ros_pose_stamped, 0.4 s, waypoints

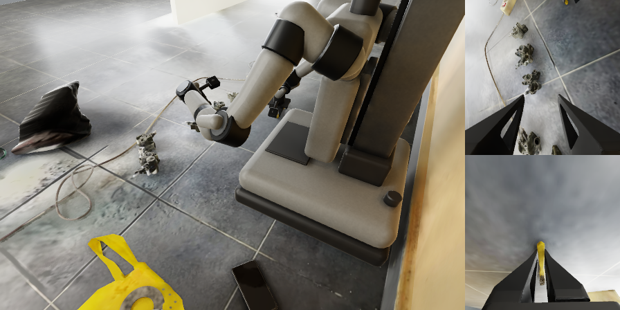R 292 -385 14, 1 -20 -98, 100 9 -1, 11. L 492 -14 203, 9 -62 -78, -85 36 -38, 58. Camera -100 738 782, 38 -64 -67, -86 -51 -1
right_pose: {position: {x: 0.2921, y: -0.3852, z: 0.0141}, orientation: {x: 0.670, y: 0.736, z: -0.074, w: 0.071}}
right_gripper: {position: 0.0110}
left_pose: {position: {x: 0.4918, y: -0.0135, z: 0.2032}, orientation: {x: 0.477, y: -0.814, z: 0.306, w: 0.126}}
left_gripper: {position: 0.0575}

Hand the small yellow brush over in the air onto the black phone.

right_pose: {position: {x: 0.2921, y: -0.3852, z: 0.0341}, orientation: {x: 0.667, y: 0.738, z: -0.070, w: 0.074}}
right_gripper: {position: 0.0000}
left_pose: {position: {x: 0.4653, y: 0.0312, z: 0.2392}, orientation: {x: 0.276, y: -0.925, z: 0.235, w: 0.113}}
left_gripper: {position: 0.0456}
